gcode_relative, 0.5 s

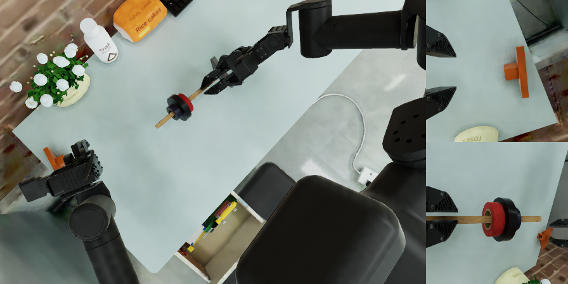R 432 -193 81, 30 72 -62, 94 -11 33, 12. L 531 172 86, 40 -8 -91, 83 -39 40, 44. Camera 199 22 998, 11 -12 -99, -73 -69 0

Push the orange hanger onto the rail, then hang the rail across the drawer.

T1 G91 G1 X0.0 Y0.0 Z0.0 A0.0 B0.0 C0.0 S0.0
T2 G91 G1 X33.6 Y40.2 Z-13.9 A6.9 B8.5 C6.3 S43.7
